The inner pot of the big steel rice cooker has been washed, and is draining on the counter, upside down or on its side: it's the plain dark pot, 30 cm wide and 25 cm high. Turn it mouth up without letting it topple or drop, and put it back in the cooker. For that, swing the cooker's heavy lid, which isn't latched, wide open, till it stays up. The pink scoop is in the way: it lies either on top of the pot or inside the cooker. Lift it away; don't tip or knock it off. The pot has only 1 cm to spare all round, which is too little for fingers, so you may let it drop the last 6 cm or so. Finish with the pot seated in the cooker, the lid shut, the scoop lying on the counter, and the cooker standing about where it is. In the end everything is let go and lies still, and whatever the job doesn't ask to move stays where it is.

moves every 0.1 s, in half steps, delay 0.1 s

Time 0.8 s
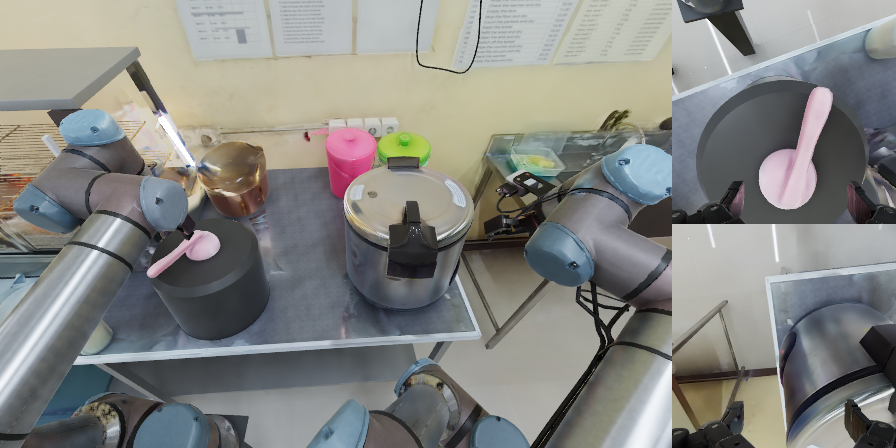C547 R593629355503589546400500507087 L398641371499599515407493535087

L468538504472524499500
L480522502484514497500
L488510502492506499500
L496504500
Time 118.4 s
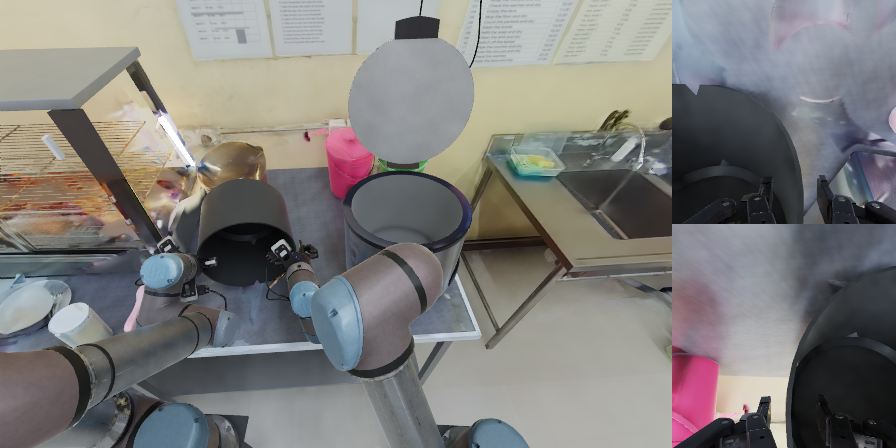C547 R461696409478538590403500477042 L390697391485577563403500477041

R500500500500500500473 L500500500500500500473
R500500500500500500485 L500500500500500500485
R500500500500500500485 L500500500500500500485
R502500501501502498493 L498500499500500500495
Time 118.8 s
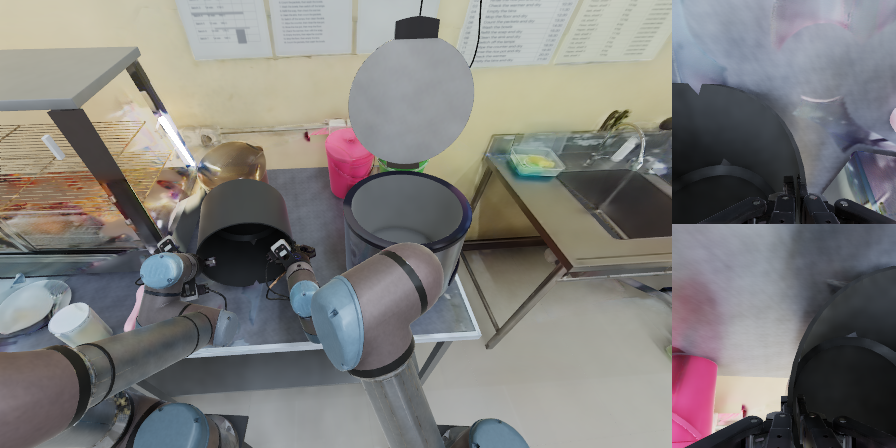C547 R461696409478538590403500476007 L390697391485577563403500477005

R504500502503502499495 L498500499500498500495
R504500502503502499495 L498500499500500500495
R504500502502502501495
hold
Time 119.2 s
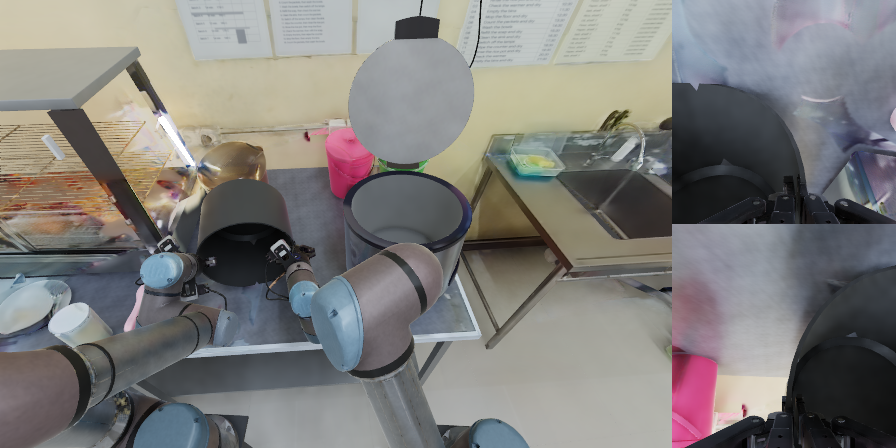C547 R461696409478538590403500476005 L391697391485577563403500477005

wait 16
R498490499494500498495 L494488499
R496478498486500496495 L490478498
R492468499480500496495 L486466496502498501495
R490464498480500496495 L484462497
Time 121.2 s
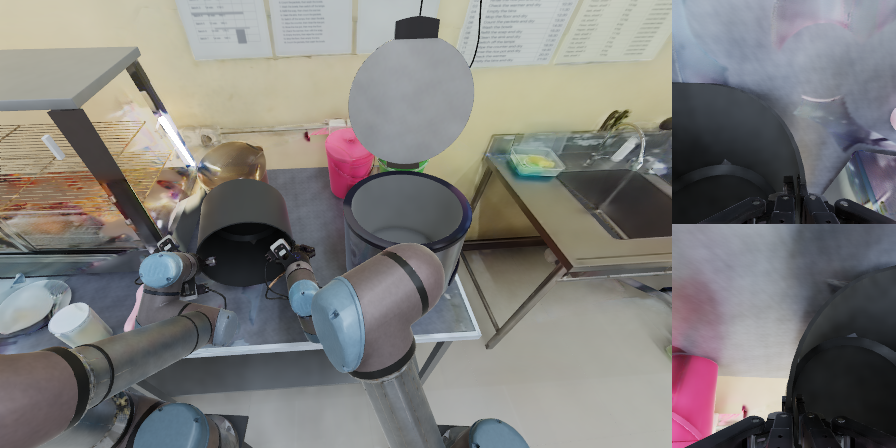C547 R461695409478540589403500476005 L390696391486577562403500477005

R488460497478500495495 L483458495
R489456495476500494495 L483456495504498502495
R489454495476502494495 L483454495
R489456495476502494495 L485456496
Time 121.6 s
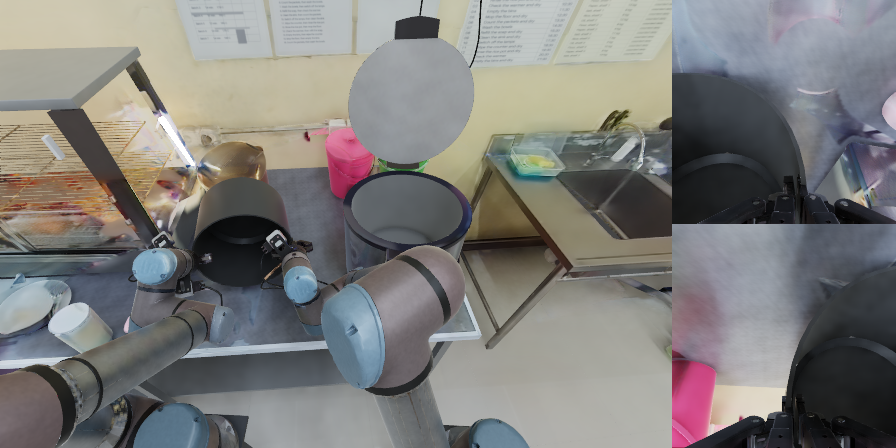C547 R459691408479548585403500476005 L389691391485576563403500477005

R489456495476502494495 L484456497
R489456495476500494495 L483454495504500502495
R489454495474500495495 L483452495
R489458495478500495495 L485458496
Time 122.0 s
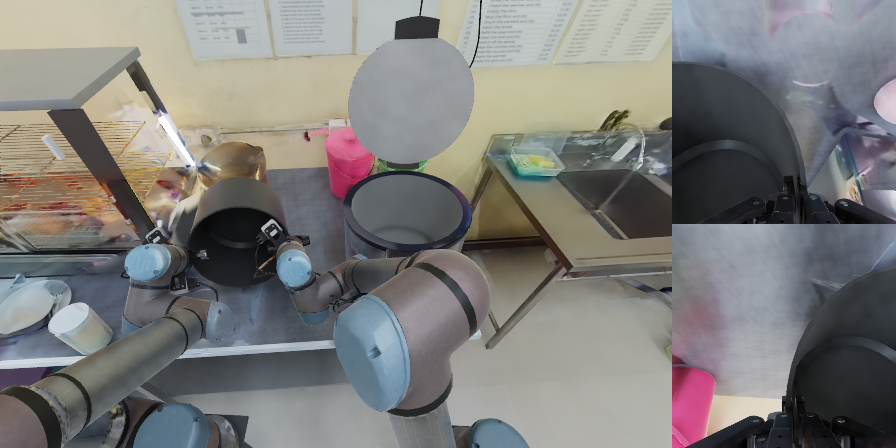C547 R458687408481556581403500476005 L388687390485576564403500477005

R492458494474500495495 L485456494
R494456493472502494495 L487456494504498502495
R495456491470502494495 L490456493
R498454490466502492495 L491454492506498502495
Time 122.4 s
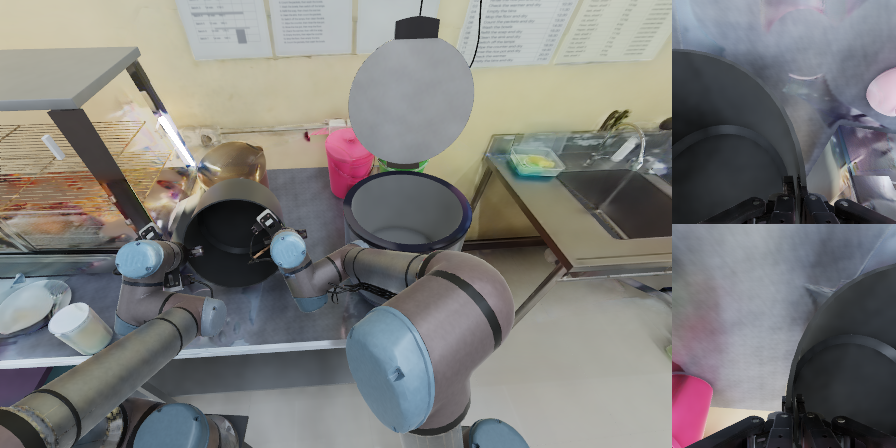C547 R456681407482566573403500476005 L386681390485575565403500477005

R498454488463500490495 L494452489506500502495
R500460489466500492495 L496460489
R503460488465500491495 L497458488506500502495
R504458486462502492495 L497458488
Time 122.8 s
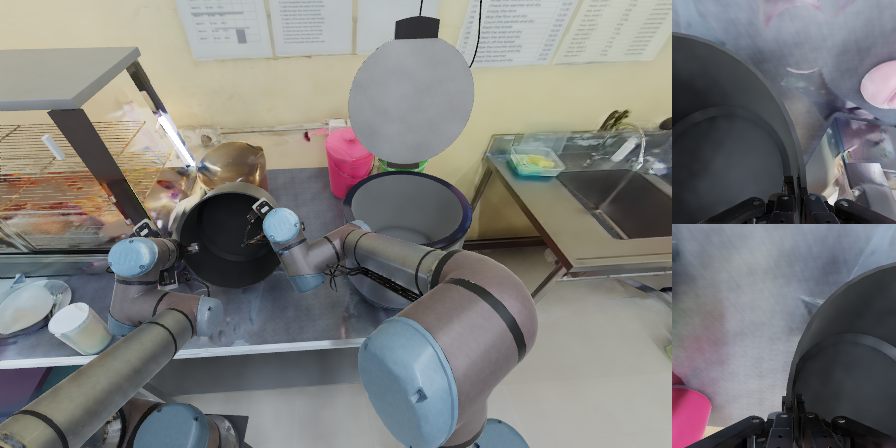C547 R456676406485576563403500476005 L385676389484574566403500477005

R503464488468502493495 L498464490
R504462486465502491495 L498462488506498502495
R504460485463502490495 L498460488
R506464487468500493495 L498464488
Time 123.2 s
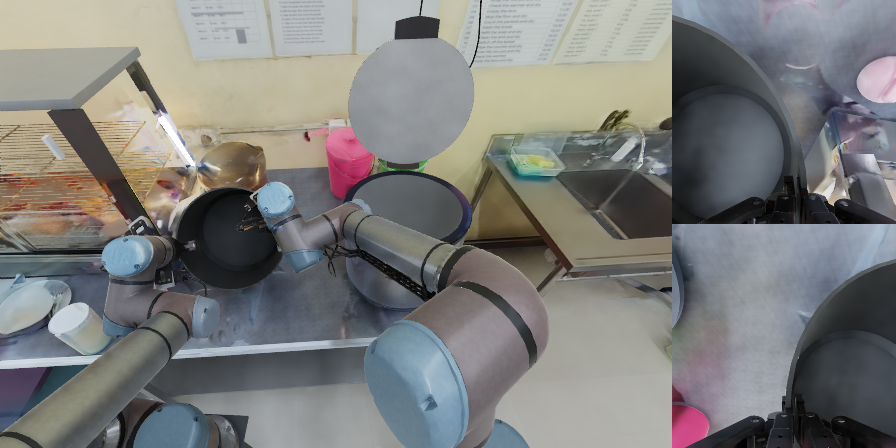C547 R456672404488585551403500476005 L385671387484572567403500477005

R506462485465500491495 L500462489506500501495
R508460486462500492495 L503460488
R507470490468500493495 L502466490
R509468489465502491495 L505464489
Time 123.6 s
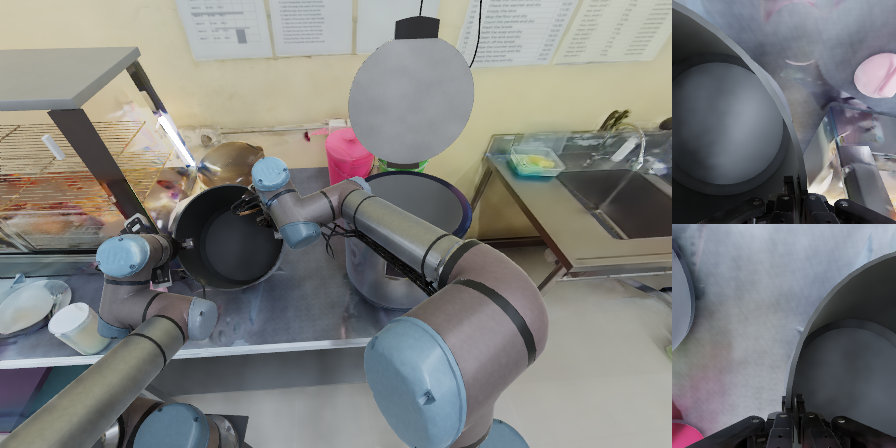C547 R456667402491592538403500476005 L386667386484571568403500477005

R512466488463502490495 L505462489506500502495
R513462486456502490495 L507458488506498502495
R513458484455500489495 L508454486506498502495
R516456483453500488495 L510452487506498501495
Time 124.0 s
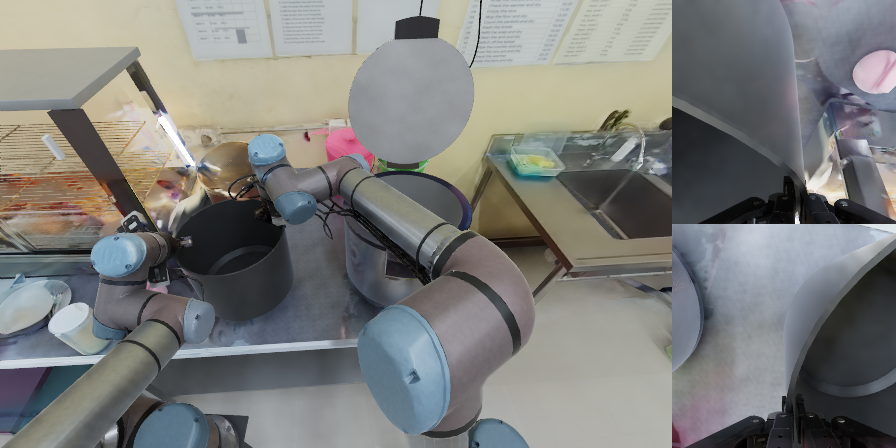C547 R457663401495597522403500476005 L386663385484570569403500477005

R516456483451500488495 L510452487506498501495
R517456481451500488495 L511452485506500501495
R517456481449500487495 L511452485506500501495
R513466486461500490495 L507462488
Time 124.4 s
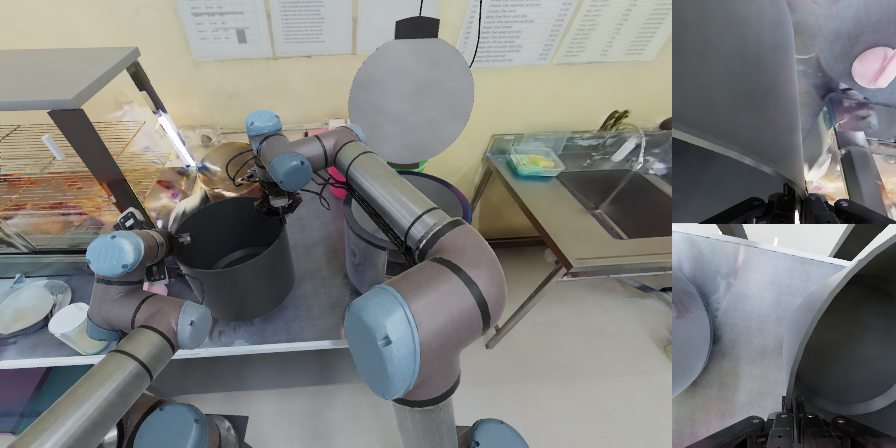C547 R459659399499600505403500476005 L388659383483569571403500477005

R508476491473500493495 L503472493
R506488496484502497495 L502482496
R504494500492502499495 L499490497
R502498501 L498494499
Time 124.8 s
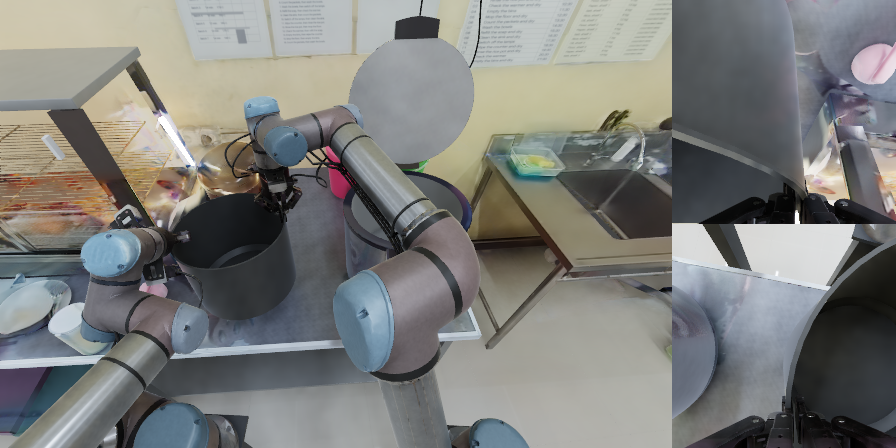C547 R460655397503599489403500476005 L389655382483568572403500477005

L498494499
L498496499
L498496499
L498496499
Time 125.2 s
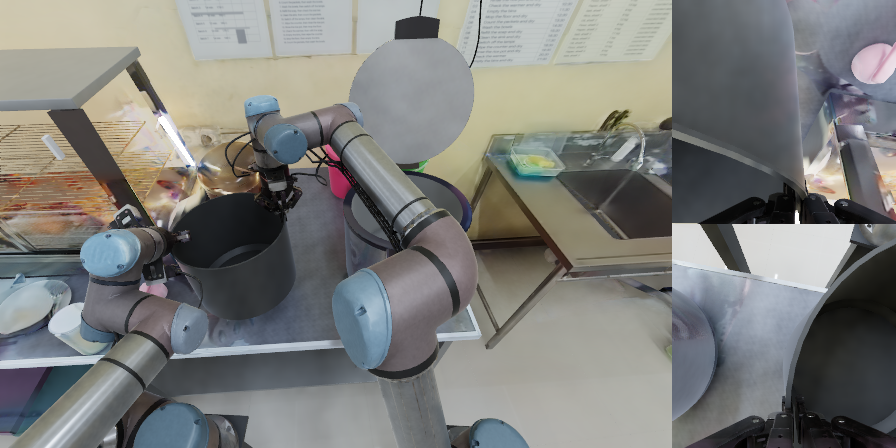C547 R460654397503599488403500476005 L389654382483568572403500477005

L498496499
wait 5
R503490503506500501495 L499484502
R505478504512500503495 L502472501
R507466505518500503495 L502462501
R507456503520500504495 L504454502
R507452503522500505495 L502450501
R506462502518500503495 L502460501
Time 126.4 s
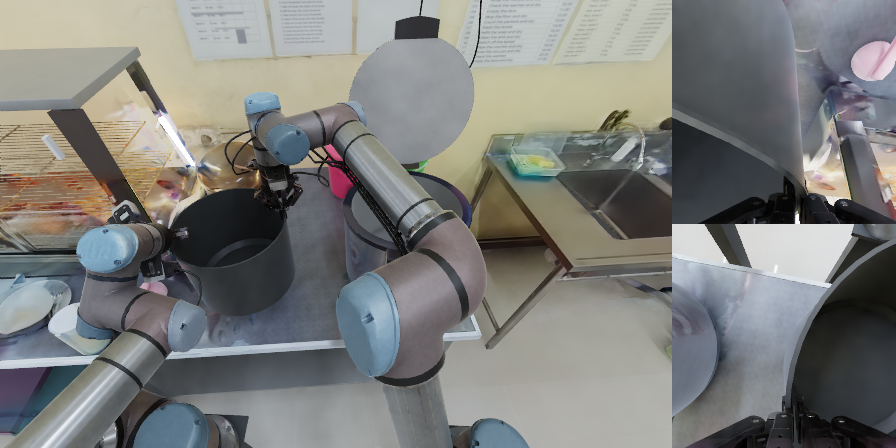C547 R461651397501600494403500476005 L389651382483568572403500477005

R506460502518500503495 L502458501
R506460502518500503495 L502458501
R505456504520500504495 L502454501
R507452505522500505495 L502450501
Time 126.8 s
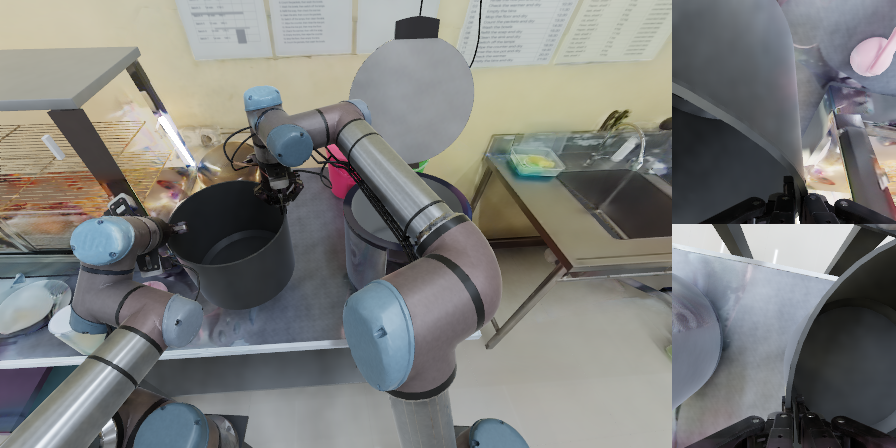C547 R461647398500600500403500476005 L390646382483568572403500477005

R507450505522500505495 L502448501
R506460502518500503495 L502458501
R507460503518500503495 L502456501
R507458503518502503495 L504456502
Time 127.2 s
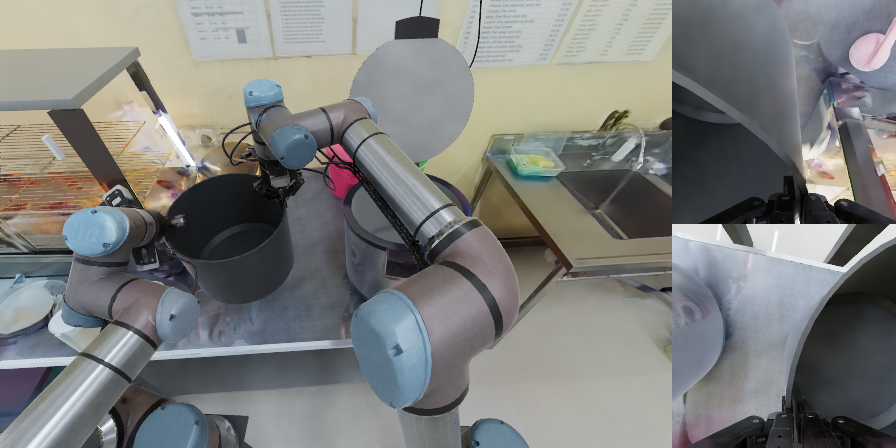C547 R462641398498600509403500476005 L390641382483568572403500477005

R507456505520502504495 L504452502
R508452506520502504495 L504450502
R508450506522500505495 L506448502
R508454506519500506495 L504454502
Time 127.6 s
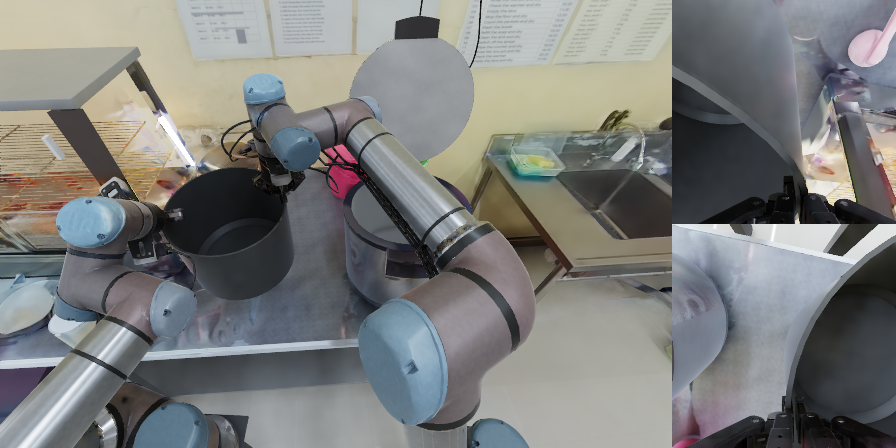C547 R462636398496598517403500476005 L391635383483568572403500477005

R508454506517500505495 L506452502
R508454506517500505495 L505452504
R510452507518500503495 L507450505
R512450507518500503495 L507450505
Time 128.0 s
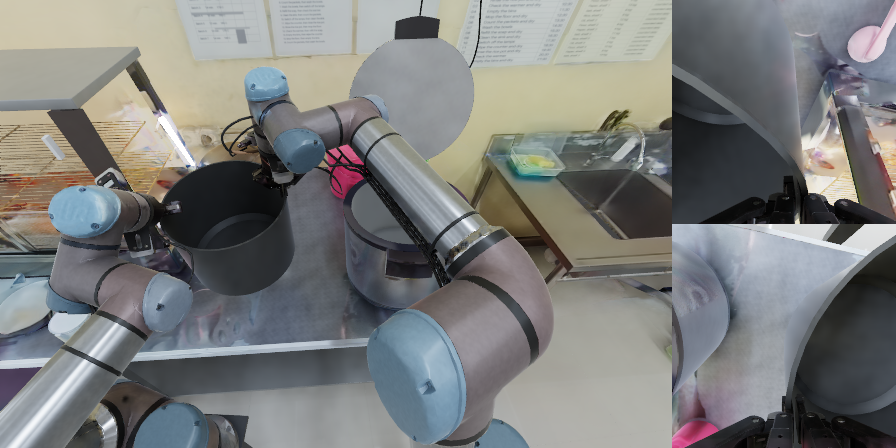C547 R463631399494597524403500476005 L392630383483567572403500477005

R512450507518500503495 L508450506
R512450507518500503495 L508450506
R510458507516500503495 L507456505
R510456507515500504495 L507456505
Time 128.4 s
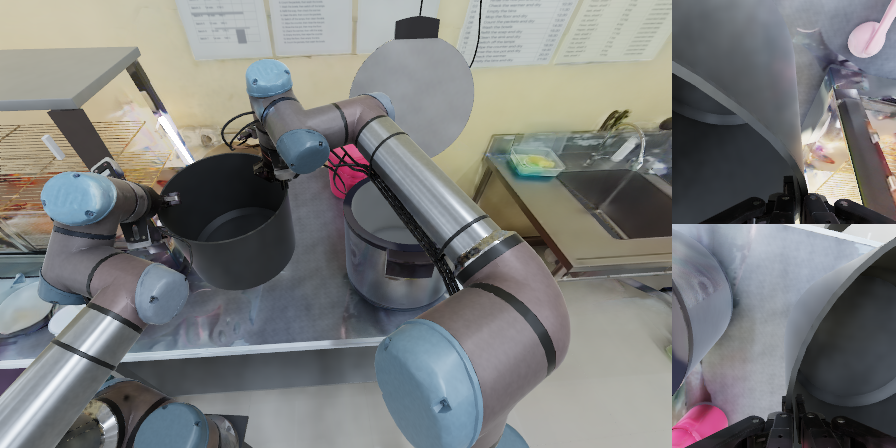C547 R464625400492595531403500476005 L393624384483567572403500477005

R510456507515500504495 L507456505
R512454507515500504495 L507454505
R511452509516500503495 L509452504
R513450510516500503495 L509450504
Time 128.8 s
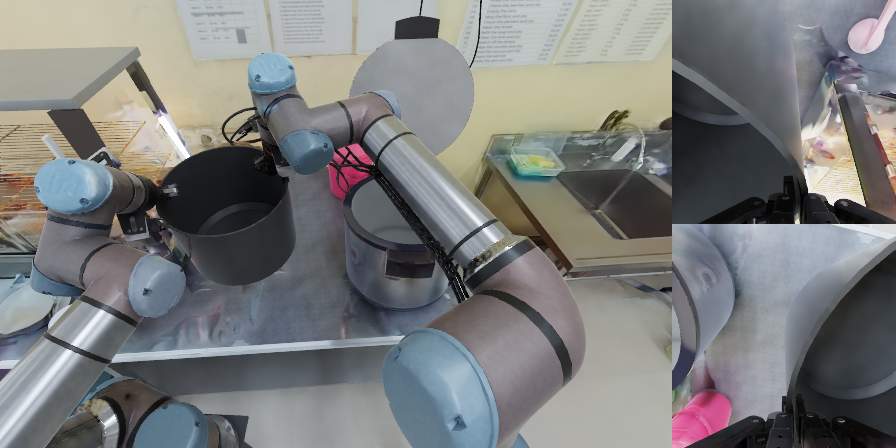C547 R465621400491593536403500476005 L394620384483567572403500477005

R513450510518500503495 L508450506
R511454509515500504495 L508454506
R512454507515502504495 L508454506
R512454507515502504495 L508454506
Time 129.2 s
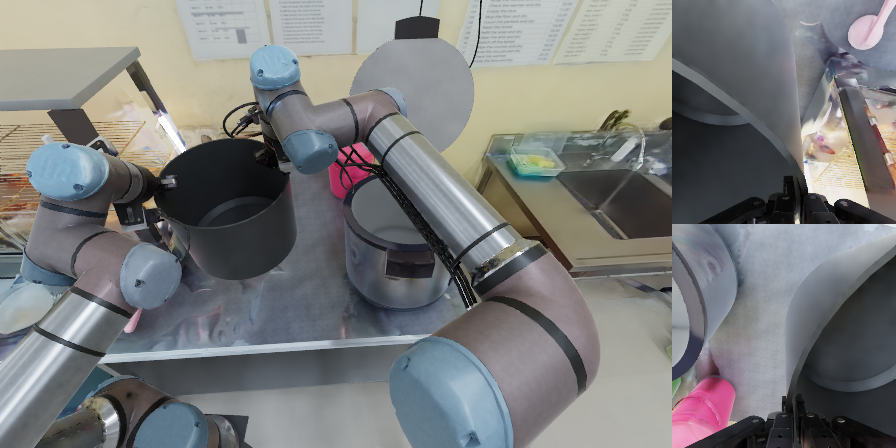C547 R466615401489590542403500475005 L395614385483567572403500477005

R512452507516502503495 L508452506
R512450507516500503495 L508450506
R514448508518500503495 L508450506
R514448508518500503495 L508448506
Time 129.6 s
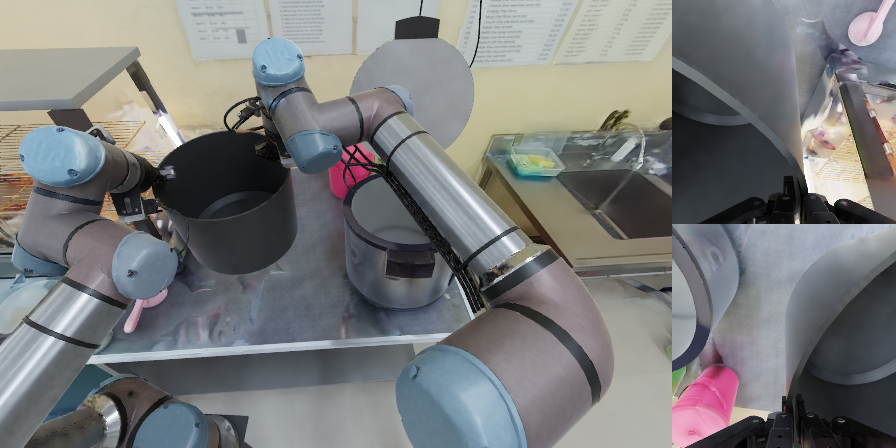C547 R468609402488587548403500476005 L397608386483567572403500477005

R512454507515500504495 L509454504
R511454509515500504495 L509454504
R511454509515500504495 L509454504
R511452509515500504495 L508452506
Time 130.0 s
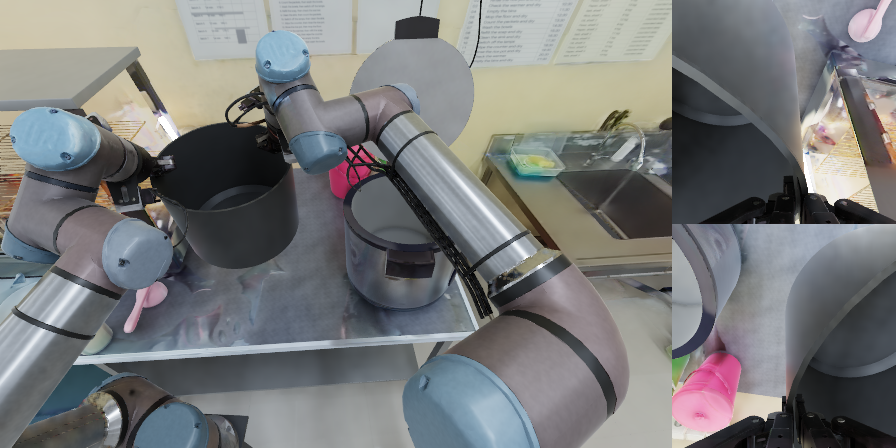C547 R469604403487584553403500476005 L398604386483567572403500477005

R512450507516500503495 L508450506
R514448508518500503495 L510450507
R514448508518500503495 L510448507
R512452507515502504495 L508454506
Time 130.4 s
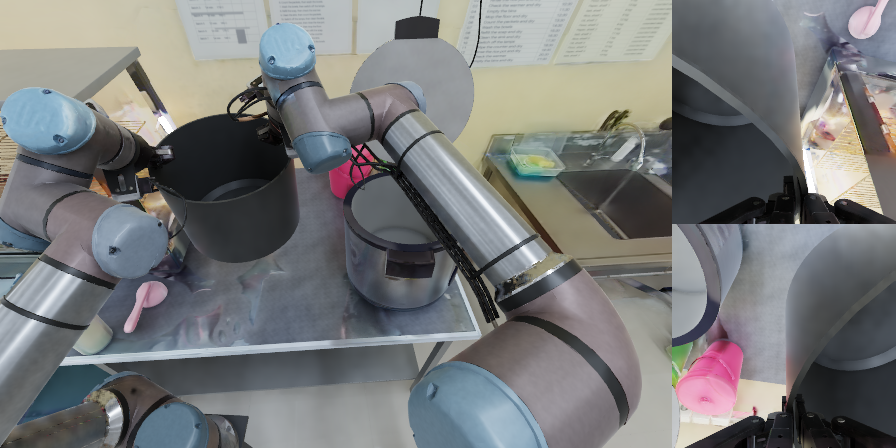C547 R470598404485579559403500475005 L399598387483567572403500477005

R508464506512502503495 L506464502
R507476505507502503495 L504476502
R504486502 L502486501
R504492502 L500492500
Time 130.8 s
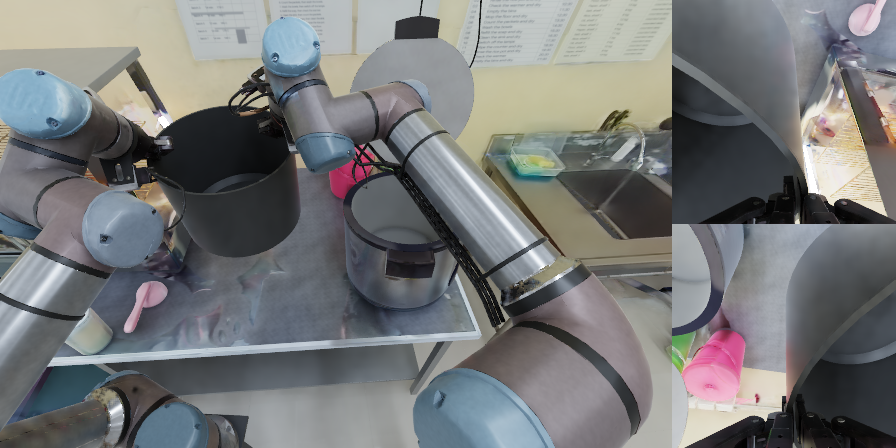C547 R471593404485576563403500476005 L400593387483567572403500477005

R502496501 L500494500
R502496501 L498496499
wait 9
R513496501498504499495 L507496509498502499495
R522494501496506498495 L516496518496506498495
R532492501493510497495 L524496526494510498495
R539488500491512496495 L529496530493512497495
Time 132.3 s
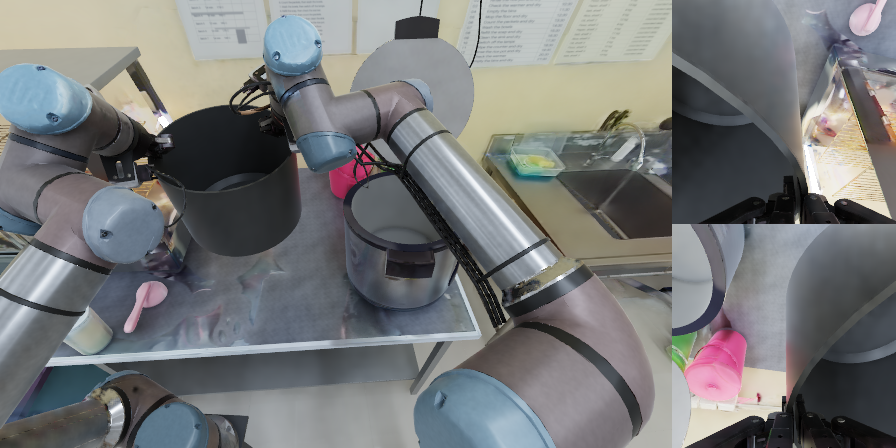C547 R472593404485576563403500476005 L401593388484568572403500478005

R541488500491514496495 L531496533491514496495
R543488501491516496495 L533496534491514496495
R541490500491514496495 L531494533491512496495
R543490501492514494495 L535496530491512496495
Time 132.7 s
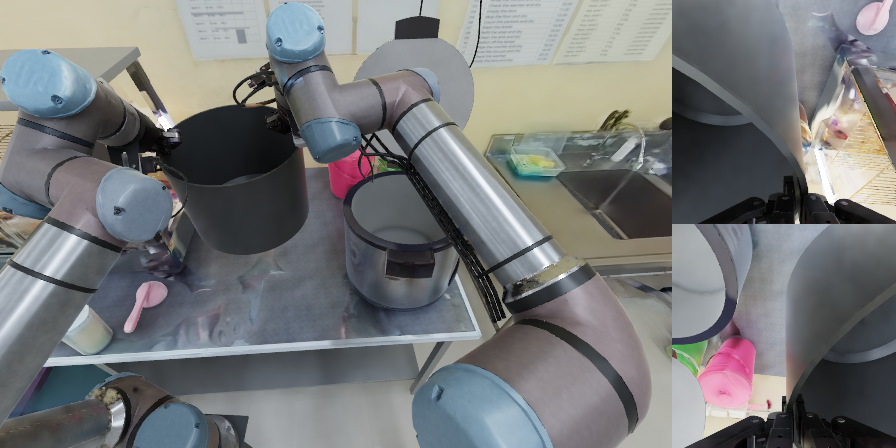C547 R477592404490579560402501482005 L405593392489571570401501483005

R542490503491512496495 L536496528491510496495
R544492504493512497495 L538498527493510497495
R544492504493510497495 L539498526493510497495
R546492505493510497495 L541498526493510495495
